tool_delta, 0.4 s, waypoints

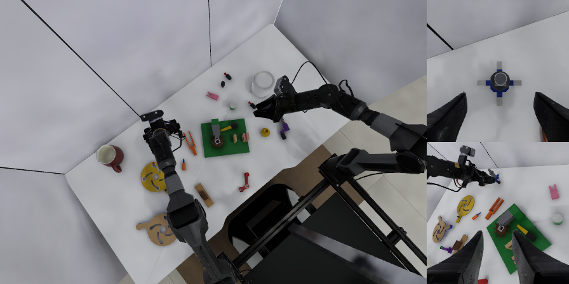R 156 766 266, -83 56 0, 33 50 80, 32. L -211 944 254, -16 86 48, 95 0 32, 77. Camera 1022, 0 98 20, 100 0 0

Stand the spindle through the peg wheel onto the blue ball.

R500500500500500500500 L500501547500500501499
